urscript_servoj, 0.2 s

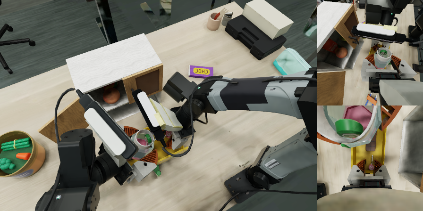R joints 22 92 46 -32 -27 -64, 240 -59 18, -1 48 -88, 100 -1 -1, 34. L joints -24 64 34 -19 37 40, 223 27 127, 24 -76 -61, -97 -25 -8, 63. Camera 66 58 659, 41 -21 -89, -46 -89 0
servoj([0.3903, 1.6109, 0.8021, -0.5551, -0.4636, -1.1114]) # right
rq_move(174) # right
servoj([-0.4150, 1.1221, 0.5949, -0.3304, 0.6449, 0.6923]) # left
rq_move(107) # left

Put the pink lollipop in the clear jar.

servoj([0.3727, 1.6145, 0.8231, -0.5657, -0.4402, -1.1148]) # right
rq_move(175) # right
rq_move(143) # left
